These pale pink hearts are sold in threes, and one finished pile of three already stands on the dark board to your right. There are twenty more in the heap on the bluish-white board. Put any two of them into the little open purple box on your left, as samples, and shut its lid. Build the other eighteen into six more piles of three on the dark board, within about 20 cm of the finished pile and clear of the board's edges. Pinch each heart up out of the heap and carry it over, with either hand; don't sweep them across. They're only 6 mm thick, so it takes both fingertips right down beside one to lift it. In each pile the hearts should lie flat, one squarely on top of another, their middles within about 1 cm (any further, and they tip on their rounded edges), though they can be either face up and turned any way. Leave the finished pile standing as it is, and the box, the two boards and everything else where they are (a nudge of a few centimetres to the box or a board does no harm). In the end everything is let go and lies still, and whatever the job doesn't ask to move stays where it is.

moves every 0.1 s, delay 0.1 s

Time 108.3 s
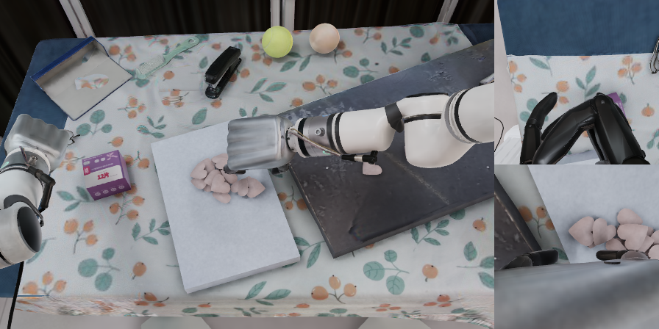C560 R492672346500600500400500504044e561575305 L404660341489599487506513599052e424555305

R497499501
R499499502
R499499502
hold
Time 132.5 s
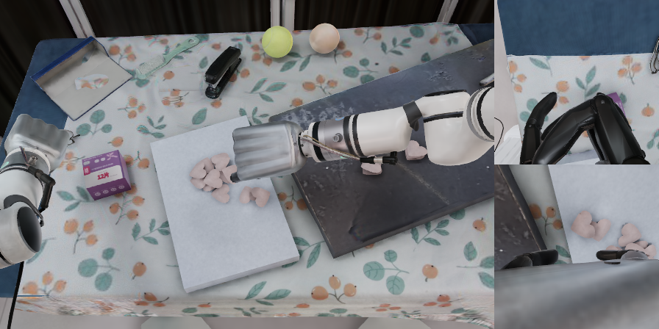C560 R493668343496600509401498487045e566575305 L404660341489599487506513599053e424555305

R478502496502495500500
R482502496502496500500
R482503497502496500500
R482503496502495500500
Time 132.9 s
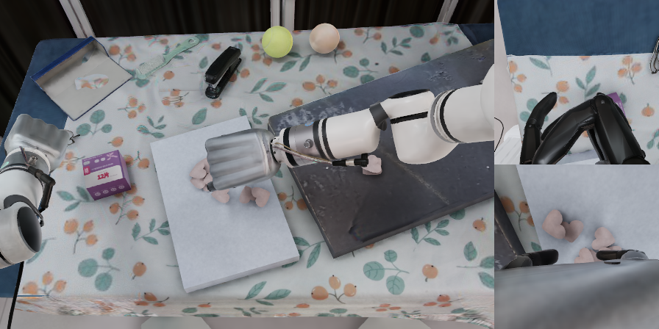C560 R484670341496599513402499479045e558578305 L404660341489599487506513599053e424555305

R485503497501496500500
R489504497
R492505498
R494505499501499500500
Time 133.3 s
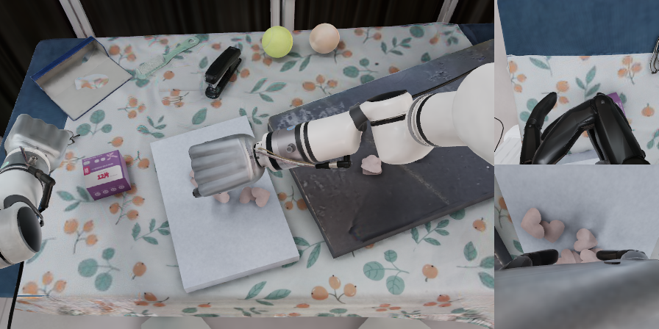C560 R478671340496599514403499475045e554581304 L404660341489599487506513599053e424555305

R494505499
R494505498
R494504499
R495502500
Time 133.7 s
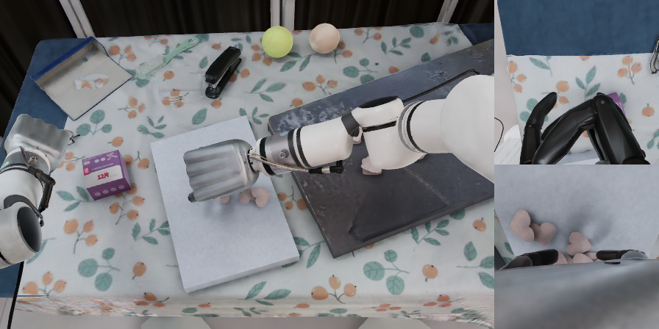C560 R476673340496599515404500474045e552583304 L404660341489599487506513599053e424555305

R497501500
hold
hold
hold
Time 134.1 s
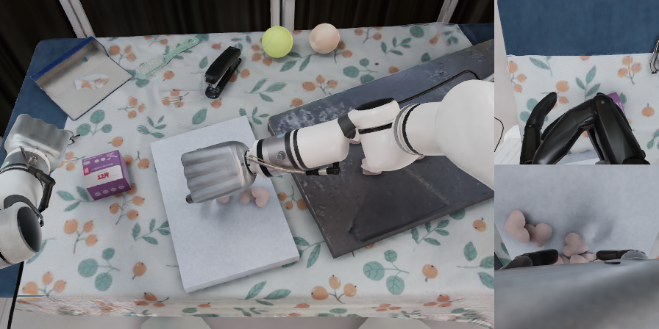C560 R475674339496599515404500474045e551584303 L404660341489599487506513599053e424555305

R500504501
R500509501
R501510499
R501509499
R501506500500500499485
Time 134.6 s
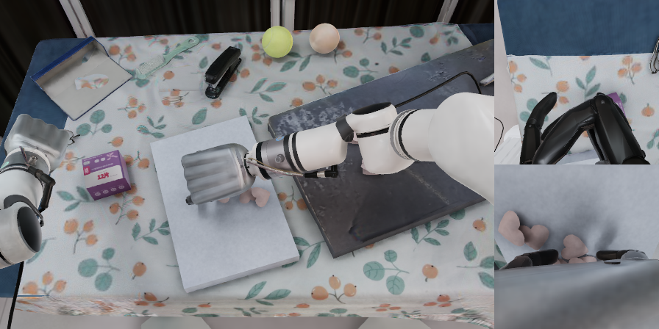C560 R475676340495599515403499474045e550587303 L404660341489599487506513599053e424555305

R501504499500499499485
R501502500500500500481
R501501499500500500487
R501501499499500500490
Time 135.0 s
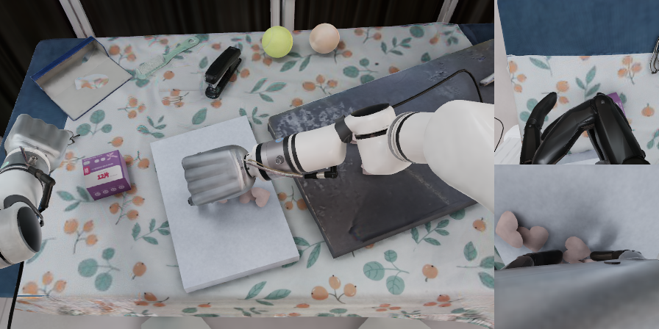C560 R475678340496599515404500473032e550588302 L404660341489599487506513599053e424555305

R501501500499500500490
R501501500500500500491
R501497499
R501493499
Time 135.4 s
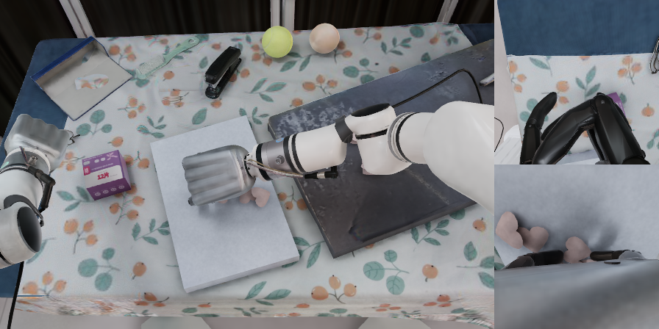C560 R475678340496599514404500473031e550588302 L404660341489599487506513599053e424555305

R499482502
R498473503
R498480505
R499493504
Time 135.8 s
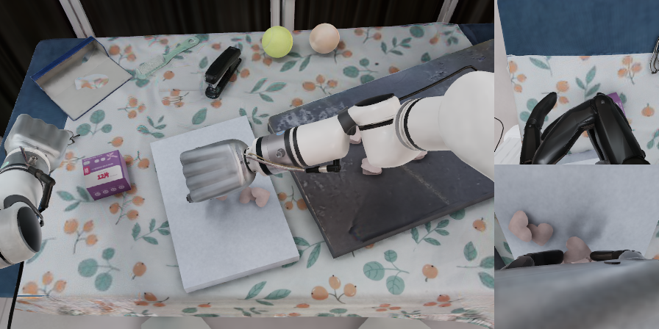C560 R475671339496599514404500473031e552581304 L404660341489599487506513599053e424555305

hold
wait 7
R512496499500502500490
R525493499500504501490
R534494503500507501490
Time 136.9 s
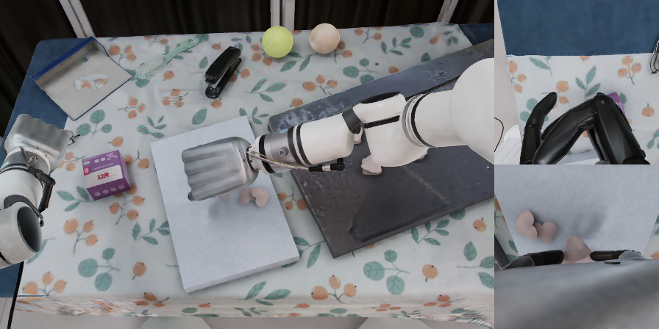C560 R478669338496599515403500474031e555578305 L404660341489599487506513599053e424555305

R536496503500508501490
R536498500500507501490
R537498501500507501490
R537499500500507501490
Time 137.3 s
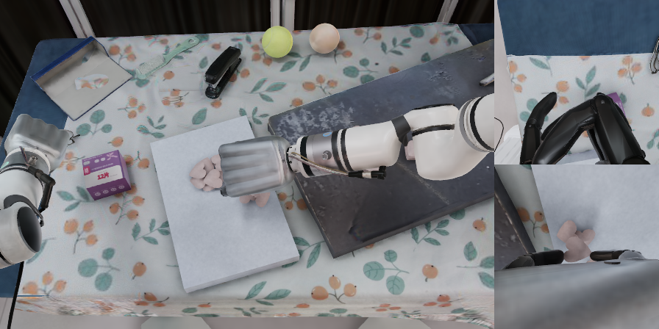C560 R492668338496599516402498483031e568574305 L404660341489599487506513599053e424555305

R536500501500507501490
R536500500499507501490
R536500500500507501490
R537501499500507501490
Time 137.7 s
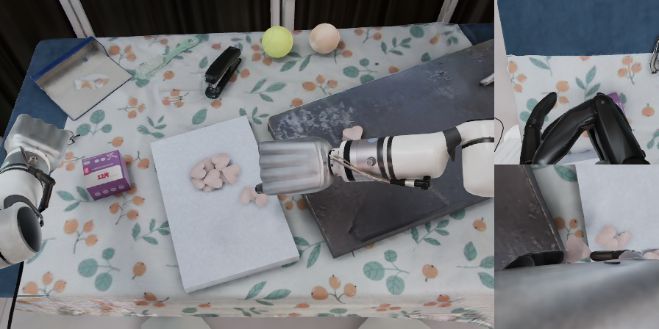C560 R506668338496598517400497492031e579573302 L404660341489599487506513599053e424555305

R537501498500507501490
R537500499500507501490
R537501499500507501490
R537501499500506501490
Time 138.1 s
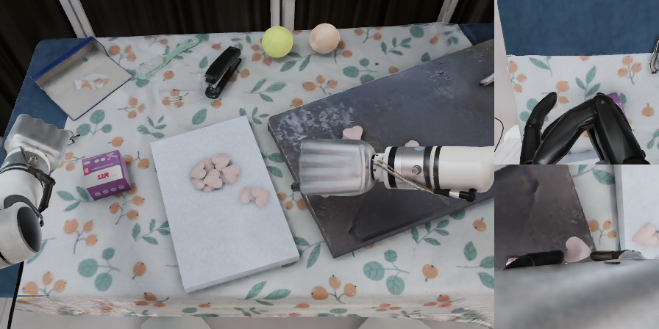C560 R521668337495598518400495501031e590572298 L404660341489599487506513599053e424555305

R537501497500506501490
R537500498500506500490
R536501497500506500490
R532505497500504501490
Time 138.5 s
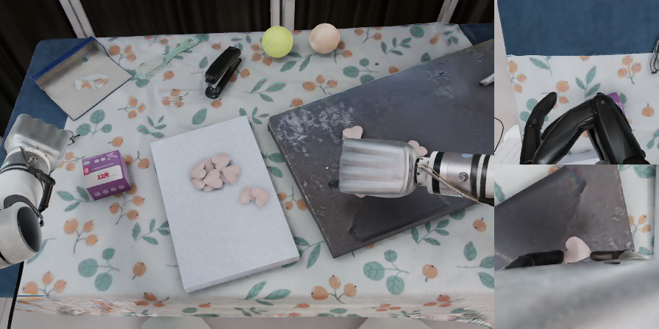C560 R535668336496598518401494510031e597572293 L404660341489599487506513599053e424555305

R527509497
R521509497500501500490
R513510497
R509512497
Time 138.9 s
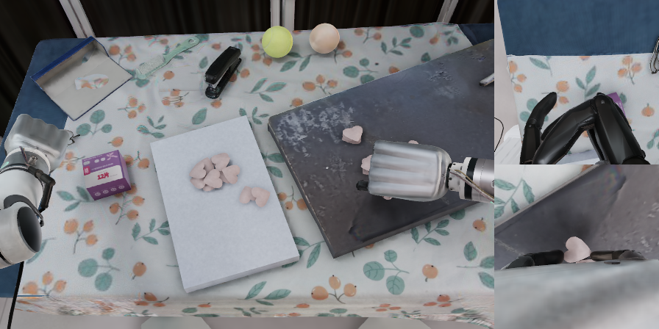C560 R545670336496598519401493513031e601575290 L404660341489599487506513599053e424555305

R505511497
R504509497
R504507498
R503507498
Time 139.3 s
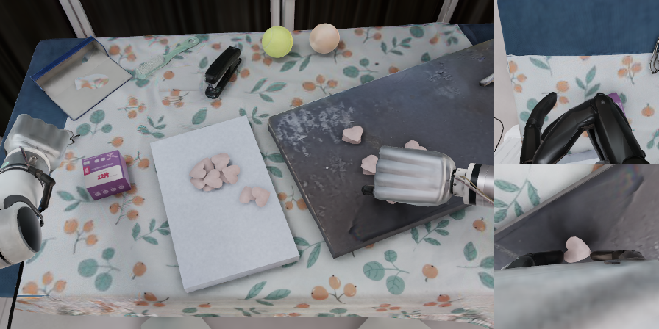C560 R547674336496598519401493513031e601578290 L404660341489599487506513599053e424555305

R502508497
R502508497
R502505498500500500514
R501502498500500500506
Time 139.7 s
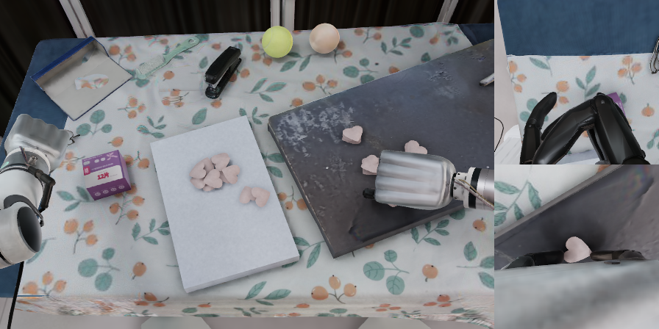C560 R548676336496598519401493513031e601581289 L404660341489599487506513599053e424555305

R500501498
R500501498
R501501498
R501501499
hold
R500500499500500500522
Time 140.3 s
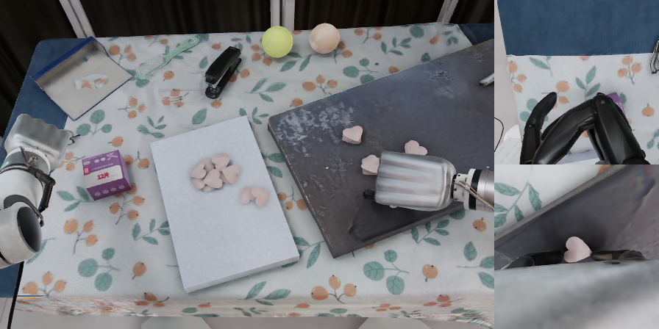C560 R548677335496598519401493513031e601581289 L404660341489599487506513599053e424555305

R500499499500500500522
R500499500500500500512
R501499501500500499505
hold
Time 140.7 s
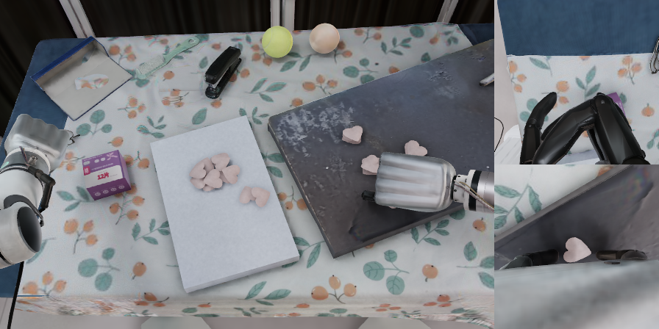C560 R548677335496598519401493513044e601581289 L404660341489599487506513599053e424555305

hold
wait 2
R499490501499501501500
R498480501
R489477504498505503500
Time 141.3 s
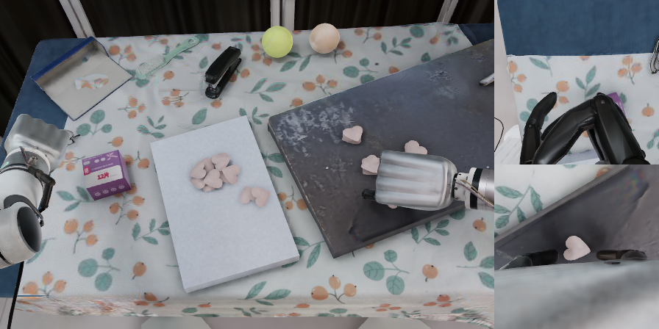C560 R548674334496598517401493514044e601578289 L404660341489599487506513599053e424555305

R479479505495509505500
R471487505494510505500
R468495507495509505500
R466500505494509505500
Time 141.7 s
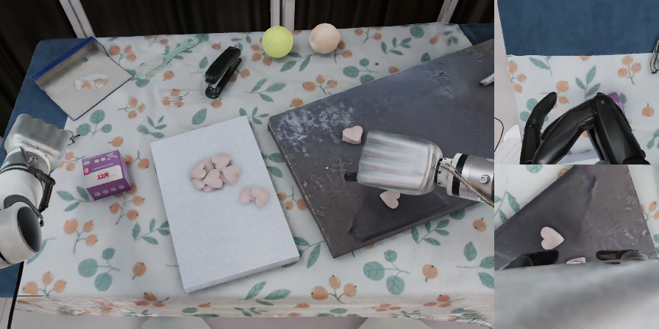C560 R539667337491599513404488526044e601573290 L404660341489599487506513599053e424555305

R464502503493509505500
R464501503493509506500
R464501503493509506500
R464502503493510506496
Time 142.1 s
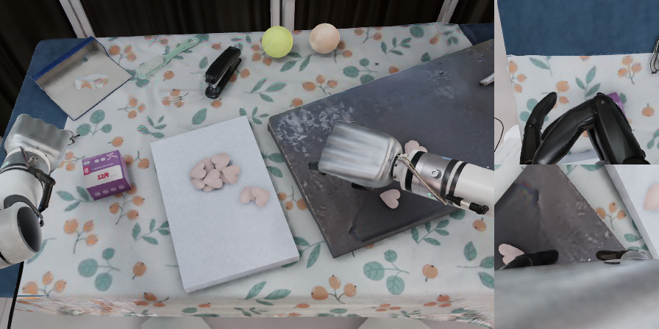C560 R524667339485599506409484539044e598577292 L404660341489599487506513599053e424555305

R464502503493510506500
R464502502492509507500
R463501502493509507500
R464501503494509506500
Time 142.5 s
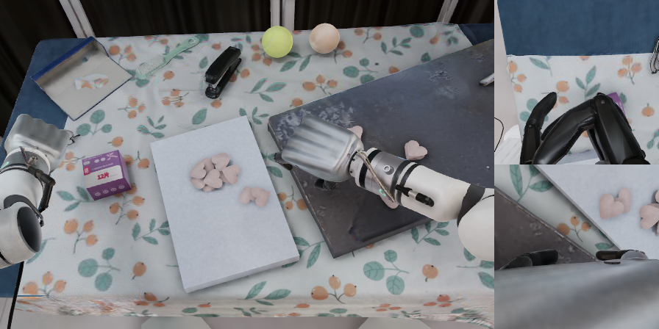C560 R510668341477597500417480552044e591583296 L404660341489599487506513599053e424555305

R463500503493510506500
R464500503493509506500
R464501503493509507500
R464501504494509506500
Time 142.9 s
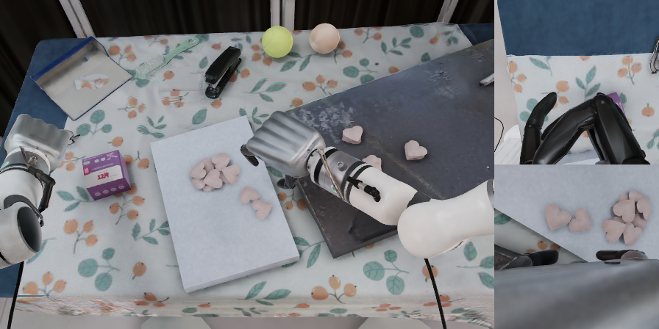C560 R495668343469595495427479565044e580589299 L404660341489599487506513599053e424555305

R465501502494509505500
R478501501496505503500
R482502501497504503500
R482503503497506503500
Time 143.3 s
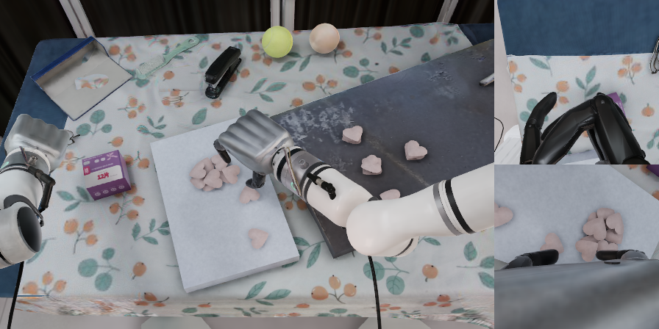C560 R484668345463592493435479573044e570592301 L404660341489599487506513599053e424555305

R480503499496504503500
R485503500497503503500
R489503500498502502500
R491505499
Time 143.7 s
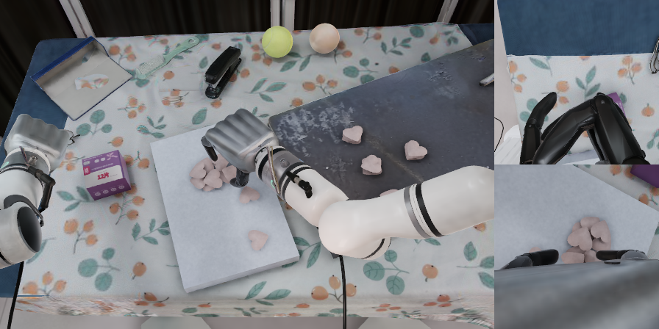C560 R478669346459591492440480578044e564595301 L404660341489599487506513599053e424555305

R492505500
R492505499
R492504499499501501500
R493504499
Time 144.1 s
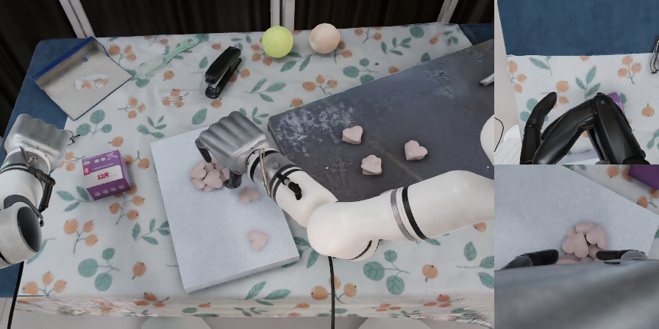C560 R475671346458590492441480578044e561596300 L404660341489599487506513599053e424555305

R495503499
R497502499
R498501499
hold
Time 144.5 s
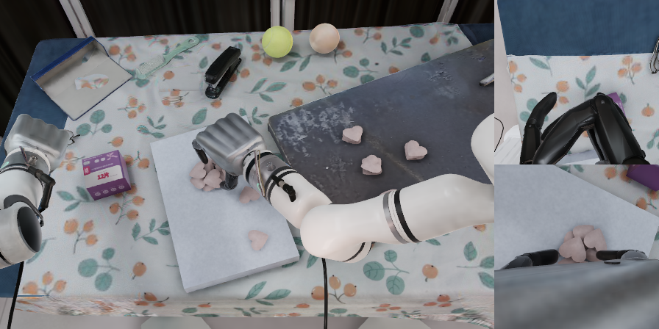C560 R474672347458590492442480579044e559597300 L404660341489599487506513599053e424555305

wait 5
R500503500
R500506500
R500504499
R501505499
